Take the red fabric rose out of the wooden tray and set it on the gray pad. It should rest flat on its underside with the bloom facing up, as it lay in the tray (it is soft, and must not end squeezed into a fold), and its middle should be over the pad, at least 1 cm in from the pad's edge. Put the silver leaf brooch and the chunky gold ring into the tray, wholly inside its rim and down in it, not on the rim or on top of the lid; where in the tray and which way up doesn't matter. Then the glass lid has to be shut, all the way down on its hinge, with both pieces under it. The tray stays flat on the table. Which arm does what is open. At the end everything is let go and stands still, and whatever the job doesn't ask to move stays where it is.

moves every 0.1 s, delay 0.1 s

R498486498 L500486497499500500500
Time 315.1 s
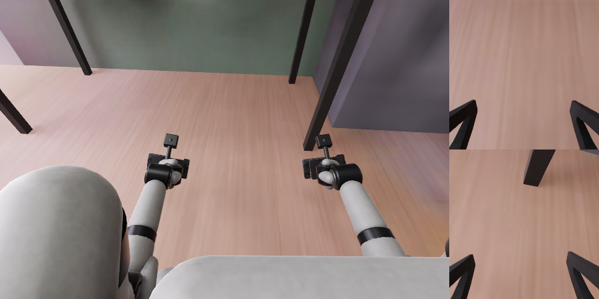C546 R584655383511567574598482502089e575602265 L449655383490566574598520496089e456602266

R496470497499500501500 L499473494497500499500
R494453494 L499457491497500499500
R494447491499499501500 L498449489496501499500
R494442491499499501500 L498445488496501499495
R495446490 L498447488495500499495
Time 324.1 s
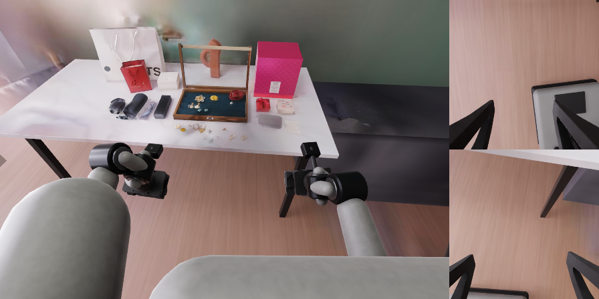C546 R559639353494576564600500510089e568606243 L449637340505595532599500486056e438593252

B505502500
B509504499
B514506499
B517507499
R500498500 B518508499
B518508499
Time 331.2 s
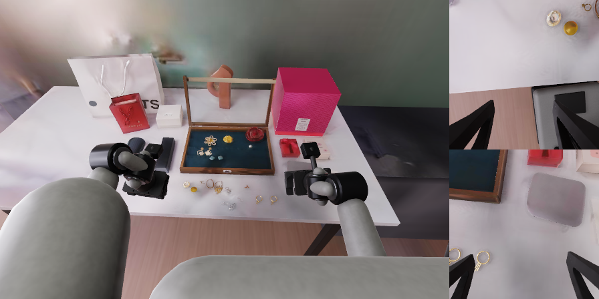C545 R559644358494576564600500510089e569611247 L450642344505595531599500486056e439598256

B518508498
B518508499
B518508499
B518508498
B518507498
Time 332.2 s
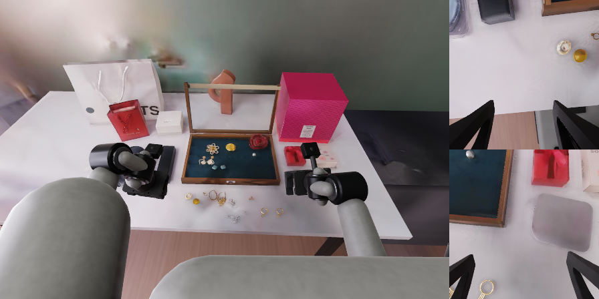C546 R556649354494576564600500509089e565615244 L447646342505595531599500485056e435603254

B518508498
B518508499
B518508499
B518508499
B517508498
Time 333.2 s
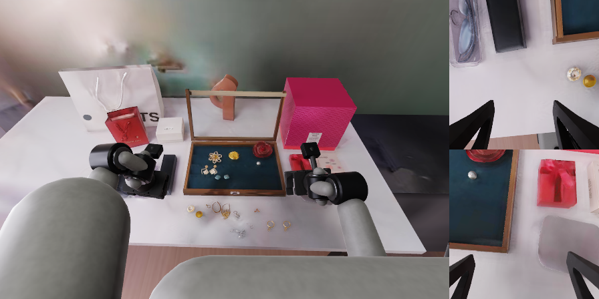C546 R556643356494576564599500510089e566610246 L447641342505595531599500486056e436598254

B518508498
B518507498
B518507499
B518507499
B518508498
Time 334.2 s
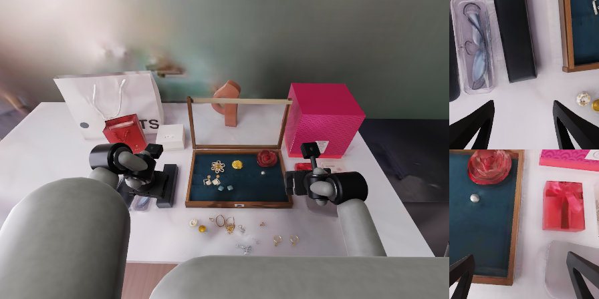C546 R558644355494576564600500509089e567611244 L449642342505595531599500485056e437599254

B508504499
hold
hold
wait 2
R493502512500501501500
R486506523500502501500
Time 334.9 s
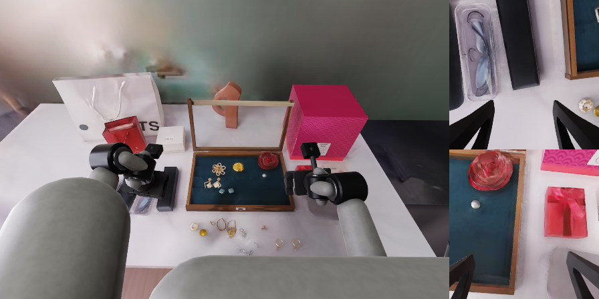C545 R561641355495577564600500508089e568607245 L451638343505595531599500485056e439595255

R481506532501503501500
R482499537504504500500
R482500537503504500500
R488499522
R489498523503502500500e478495516
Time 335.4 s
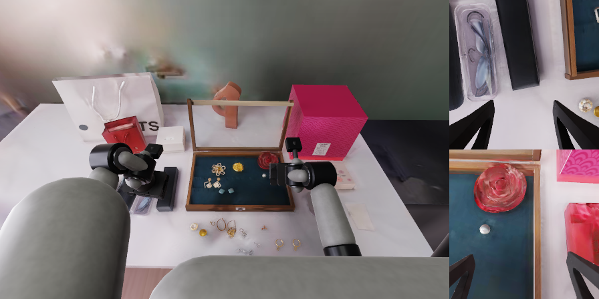C545 R552647367496577563600502504089e560606257 L451638343505595531599500485056e439595255

R488500527503502500500e474493519
R482502527502502502500
R488498523502502501500
R496496516
R498497513502502499500
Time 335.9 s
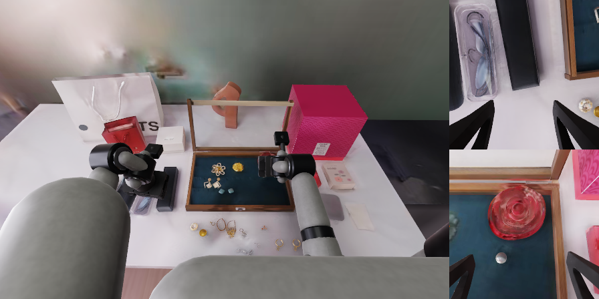C545 R546649377497576565600502502089e551604265 L451638343505595531599500485056e439595255

R498498513502502499500e486494509
R497499512e485493509
R496497511501502501500
R495498510
R498497510
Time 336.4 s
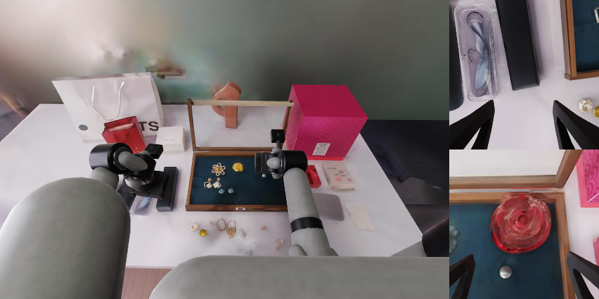C545 R544651381499576565600502499089e547602269 L451638343505595531599500485056e439595255

R499496510
R500497509
R501497507
R503496505e494497501
R503495504e494498500
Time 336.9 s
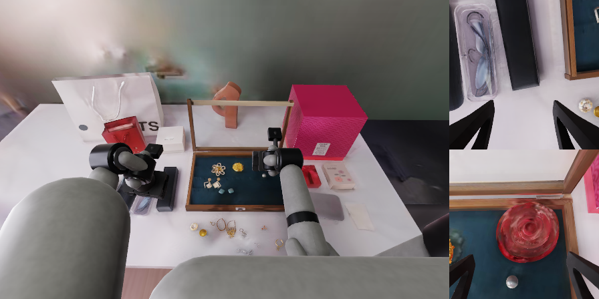C545 R543651384500576565600501499089e545600271 L451638343505595531599500485056e439595255

R500496503
R499497502
R500497502
R501497502
R500498501
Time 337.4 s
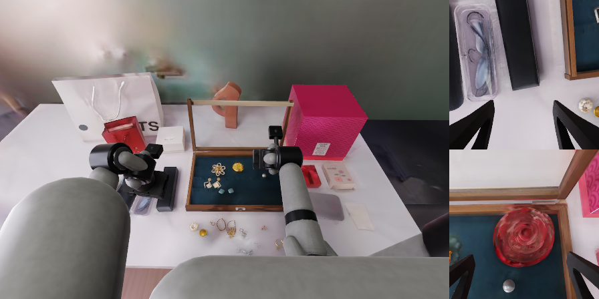C545 R543650385500575566600501499089e544599272 L451638343505595531599500485056e439595255

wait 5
R500506507501501500500
R500513514
R500513508
R500505510
R500504512
R500508509
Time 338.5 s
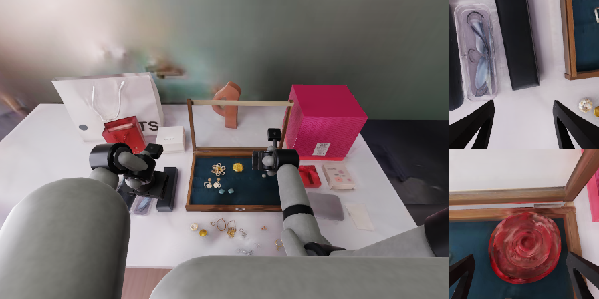C545 R543656389500575567600502497089e544597276 L451638343505595531599500485056e439595255

R501506506
R501504505
R501502505
R500504504
R501505503e495494506
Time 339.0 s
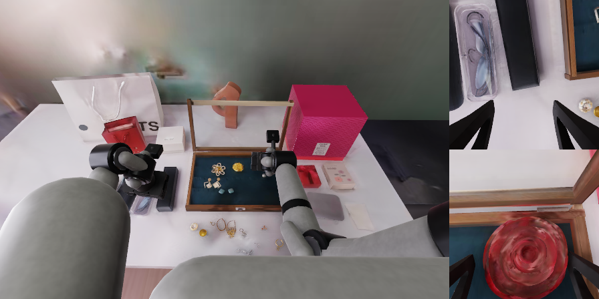C545 R543660391500575566600502498089e544595280 L451638343505595531599500485056e439595255

R501505503e495494506
R499502503
R498499502500499500495
R501497502500500499495
R501497501500500499490
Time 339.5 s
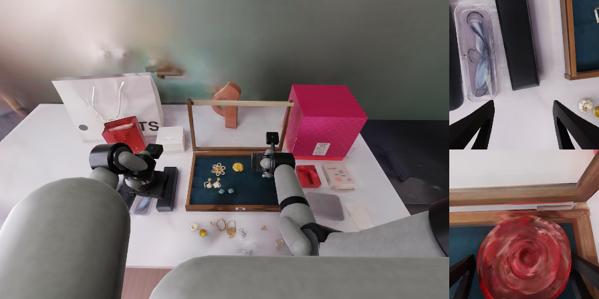C545 R543663392500575566600502497086e543593282 L451638343505595531599500485056e439595255

R501498501500500499490
R501498501500500499490
R500498500500500499490
R500499500500500500492
R500499500500500500494
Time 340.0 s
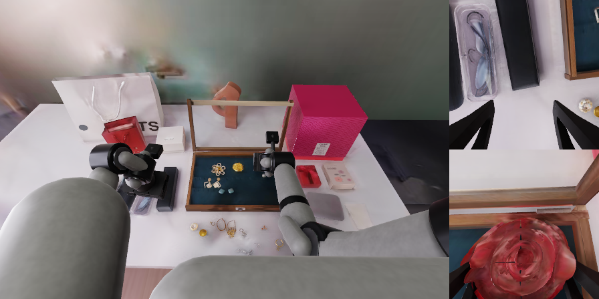C545 R544662393501575566600502497072e543593282 L451638343505595531599500485056e439595255

R500499500500500500495
R500499500500500500495
R500499500500500500505
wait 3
R500487495
R500474490
R504464482
R509467473
R520484468
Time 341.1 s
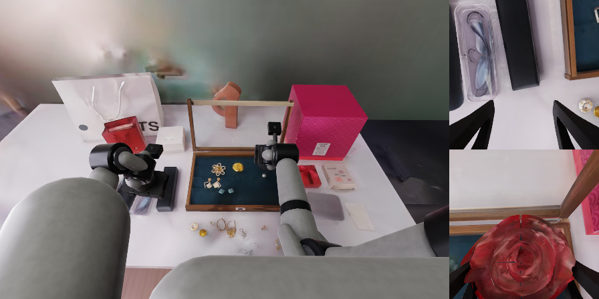C545 R544648390501572569600501497072e542597275 L451638343505595531599500485056e439595255

R525498467497499500500
R524503469497498500500
R523504470498498500500
R522502472
R524504471498498501500
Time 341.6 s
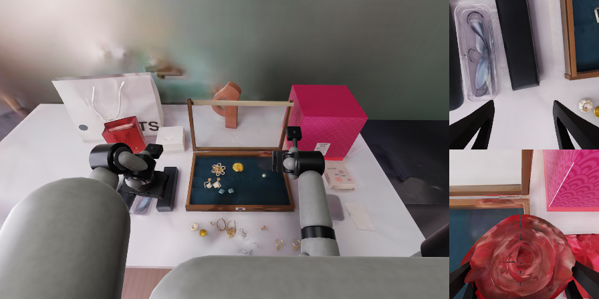C545 R557644377501573569600500498072e549604262 L451638343505595531599500485056e439595255

R526506470497498501500
R528506469497499501500
R526504470
R525504471
R525504471498498501500
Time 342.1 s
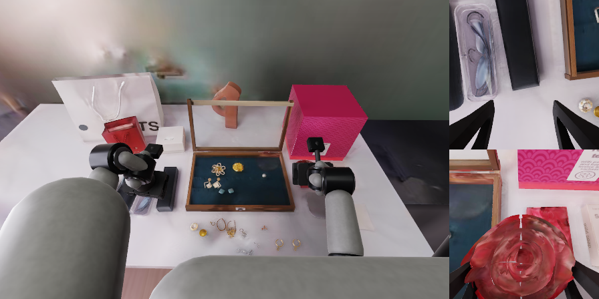C545 R570644365500573569600500500072e557608250 L451638343505595531599500485056e439595255

R525504471
R525508471
R523511472
R519511475
R510515483
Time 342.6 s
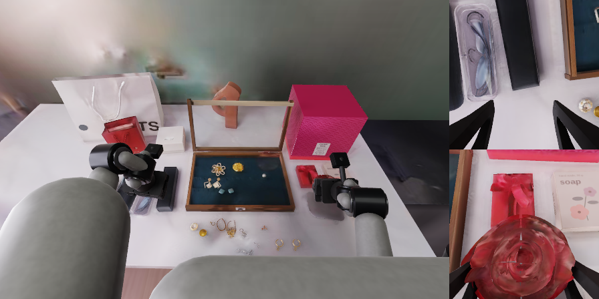C545 R584648352500574567600500501072e563609239 L451638343505595531599500485056e439595255

R502519490500498501500e505498489
R500520493e504498492
R504518492
R502511495
R499508497
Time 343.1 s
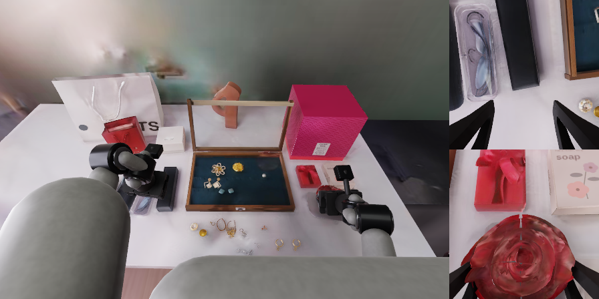C545 R587656348498574567600500502071e564608235 L451638343505595531599500485056e439595255

R499508497
R500508497
R500508497
R500508498
R499508498
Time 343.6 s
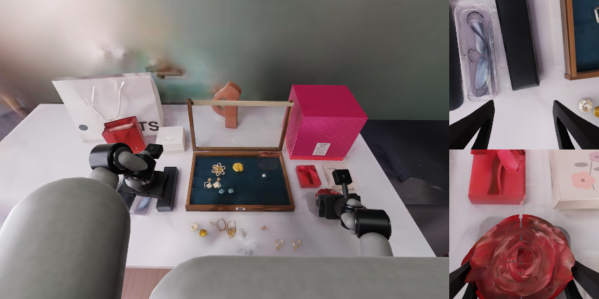C545 R587660347498574567600499503071e564608234 L451638343505595531599500485056e439595255

R499505498
R499501499
hold
hold
hold
hold
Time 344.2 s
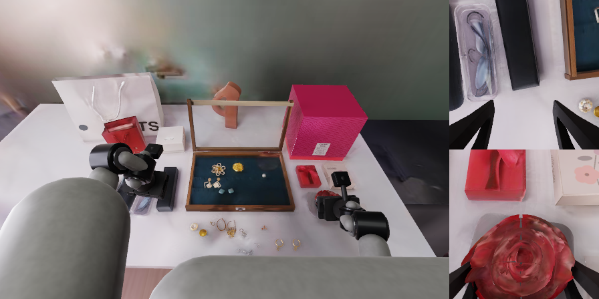C545 R587662347498574567600500503071e564608234 L451638343505595531599500485056e439595255

hold
hold
hold
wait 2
R500499500500500500519
R500499500500500500519
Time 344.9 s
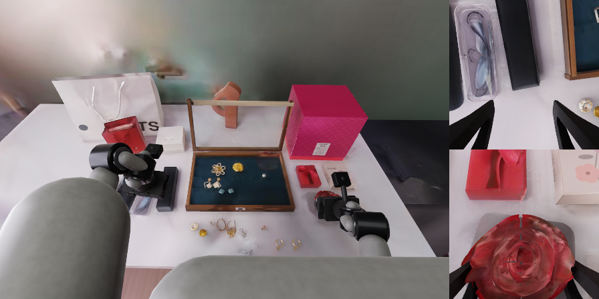C545 R587662347498574567600500503074e563608234 L451638343505595531599500485056e439595255

R500499500500500500512
hold
hold
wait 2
R500485499
R500472498
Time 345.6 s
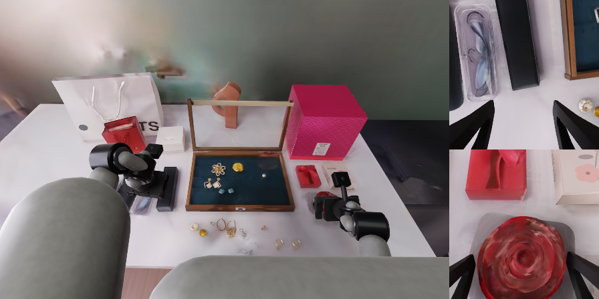C545 R587661347498574567600500503088e564608234 L451638343505595531599500485056e439595255

R494461494499497500500
R489461489497494499500
R478477484495488497500
R468495480493484496500
R477505483493489497500
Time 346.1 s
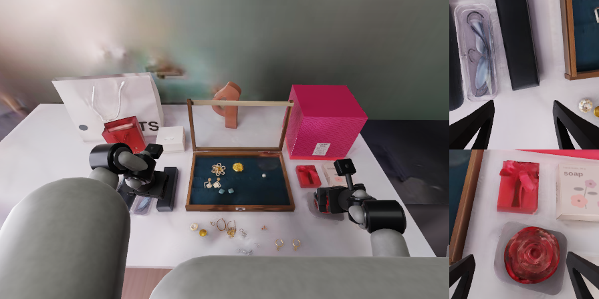C545 R581646344493575566599498513088e569607230 L451638343505595531599500485056e439595255

R481504482493490496500
R474500482494486495500
R478498487496489497500
R483501485494490496500
R476502481493487495500e529488504
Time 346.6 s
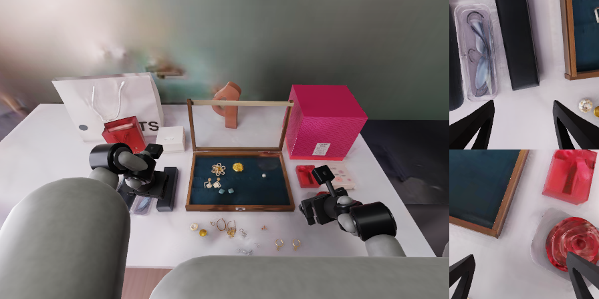C545 R569648337485581557595495532088e578604227 L451638343505595531599500485056e439595255

R478500486495489497500
R483497488496490496500
R477498484494487495500
R479498487495489496500
R486499489496490495495
